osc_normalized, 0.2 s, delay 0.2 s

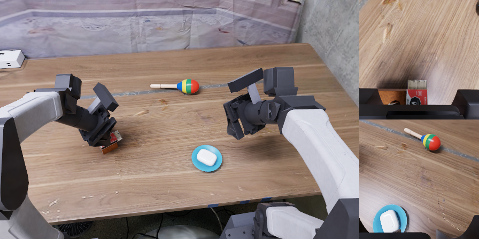R 267 -235 131, 62 30 -72, 42 -91 -1, 57. L 338 159 57, 22 -52 -82, -90 -42 2, 34. Camera -128 2 699, 62 -11 -78, -16 -99 1

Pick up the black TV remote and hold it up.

[0.000, 0.000, 0.000, 0.000, 0.000, 0.000, -0.52, 0.001, -0.001, -0.008, 0.008, -0.001, 0.003, -0.40]
